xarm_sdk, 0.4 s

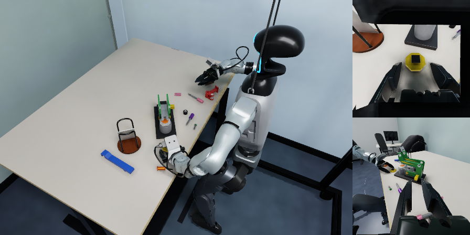R 273 -109 143, 44 88 -17, 89 -45 0, 20. L 241 208 12, 68 -53 -50, -60 -80 1, 65. Camera -94 711 843, 35 -59 -73, -86 -52 1
right.set_servo_cartesian([272.9, -108.9, 143.4, 179.6, -80.0, 63.8])
right.set_gripper_position(205)
left.set_servo_cartesian([241.3, 207.7, 11.8, 178.7, -59.7, -36.1])
left.set_gripper_position(675)

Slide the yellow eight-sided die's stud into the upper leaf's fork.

right.set_servo_cartesian([273.0, -108.7, 143.5, 179.5, -80.0, 63.8])
left.set_servo_cartesian([246.8, 204.4, 8.3, 179.1, -60.2, -36.4])
left.set_gripper_position(648)
